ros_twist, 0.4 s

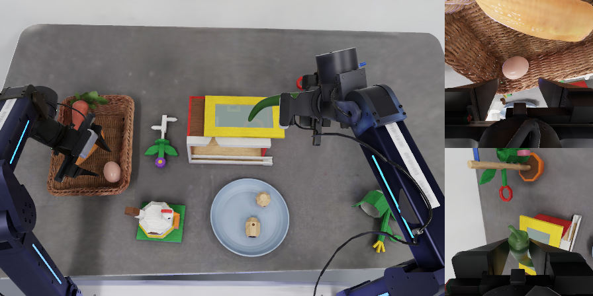R 414 -190 260, 58 9 -81, -81 -1 -59, 26. L 338 280 83, -9 -51 -86, 95 -30 8, 62. Camera 11 10 865, 43 -3 -90, 0 -100 4

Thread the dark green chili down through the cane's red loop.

right_twist: {linear: {x: 0.143, y: -0.138, z: 0.068}, angular: {x: -0.86, y: -0.86, z: 0.60}}
right_gripper: {position: 0.019}
left_twist: {linear: {x: 0.013, y: 0.009, z: -0.015}, angular: {x: 0.00, y: 0.07, z: -0.01}}
left_gripper: {position: 0.063}
